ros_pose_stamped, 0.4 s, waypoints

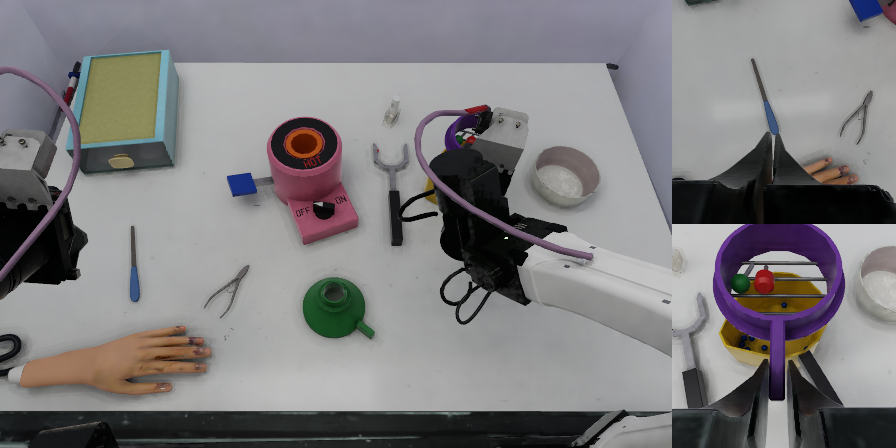R 386 -192 141, 89 -31 -34, -32 -95 0, 10. L 247 318 221, 82 -6 -57, -8 -100 0, 0. Camera -35 16 727, 51 -1 -86, -1 -100 1
right_pose: {position: {x: 0.3855, y: -0.1918, z: 0.1414}, orientation: {x: 0.806, y: -0.134, z: 0.568, w: 0.096}}
right_gripper: {position: 0.0099}
left_pose: {position: {x: 0.2472, y: 0.3184, z: 0.2212}, orientation: {x: 0.884, y: -0.037, z: 0.466, w: 0.017}}
left_gripper: {position: 0.0000}

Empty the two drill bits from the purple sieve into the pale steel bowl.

right_pose: {position: {x: 0.3832, y: -0.1974, z: 0.1344}, orientation: {x: 0.816, y: -0.169, z: 0.546, w: 0.092}}
right_gripper: {position: 0.0000}
left_pose: {position: {x: 0.2472, y: 0.3182, z: 0.2214}, orientation: {x: 0.884, y: -0.037, z: 0.466, w: 0.017}}
